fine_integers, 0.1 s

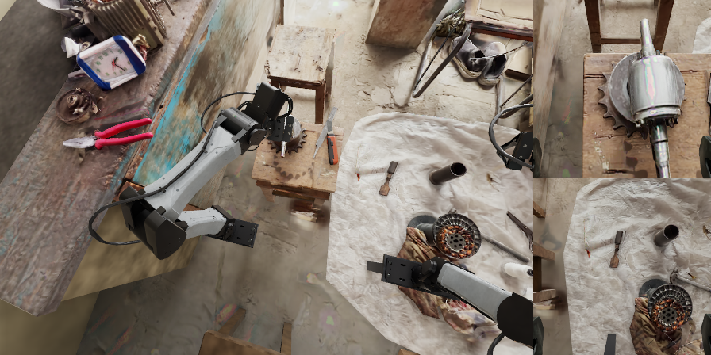R 276 -352 311, 49 -1 -87, 0 -100 2, 98. L 320 212 189, 57 3 -82, 2 -100 -2, 98. Camera -16 73 786, 27 17 -95, 23 -97 -11
27591,-35239,31076,30249,98,7890,9820,31993,21173,18942,-29744,-216,-9347,9820

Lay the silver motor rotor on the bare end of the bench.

27588,-35238,31074,30250,98,7888,9820,33556,19517,18011,-29294,-1161,-10382,9820
